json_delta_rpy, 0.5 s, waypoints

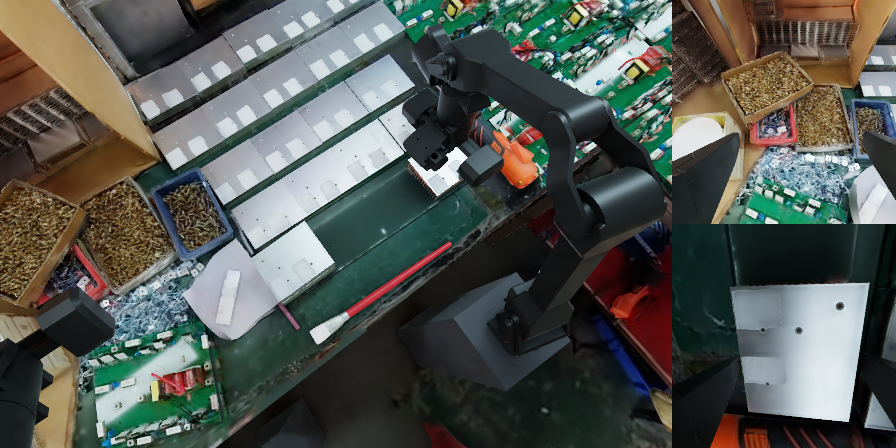R 302 -342 40, -15 -2 -99, 99 2 -15, 86. L 355 267 272, 75 2 -66, 2 -100 -1, 86. Camera 145 -3 747, 22 -15 -96, -56 -83 0

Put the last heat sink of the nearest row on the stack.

{"right": {"position": {"x": -10.4, "y": -1.0, "z": -7.2}, "rotation": {"roll": -0.4, "pitch": -7.3, "yaw": -0.1}}, "left": {"position": {"x": 0.0, "y": 0.0, "z": 0.1}}}
